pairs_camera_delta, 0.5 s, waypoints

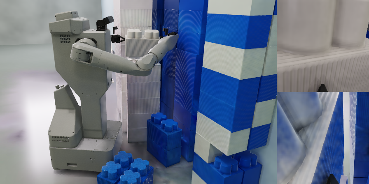R 192 -421 2081, -37 2 93, 93 0 37, 0. L -124 -454 2101, 91 17 -39, -42 28 -86, 0. Camera 1268, 0 -94 -34

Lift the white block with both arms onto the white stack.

R: position x=-10 y=-14 z=-6 rotation rx=-0.1 ry=-1.8 rz=-0.2 | L: position x=+1 y=+4 z=-4 rotation rx=-1.5 ry=+1.1 rz=+0.1
